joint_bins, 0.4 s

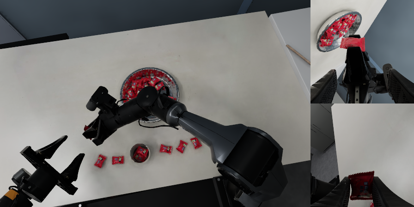R joints 39 111 -74 81 49 -67, 256 133 181, -10 87 -47, 73 -26 -63, 27. L joints 6 37 -34 -48 51 -78, 204 172 232, 72 -53 -45, 67 37 65, 63. Camera 115 -43 760, 31 -5 -95, -18 -98 -1

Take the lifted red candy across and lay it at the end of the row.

128 129 127 127 129 129 55 127 128 128 128 127 128 157
